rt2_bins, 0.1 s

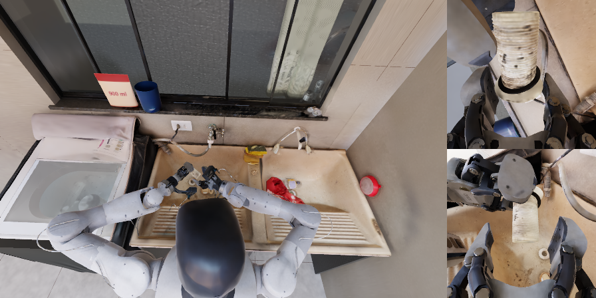R 458 91 400, 47 88 -6, 88 -47 0, 77. L 495 141 407, 82 -55 -16, 12 43 -90, 60. Camera -86 -35 1292, 63 -1 -78, 3 -100 3

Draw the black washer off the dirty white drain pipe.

0 128 128 128 128 128 128 102 128 128 128 128 127 129 173
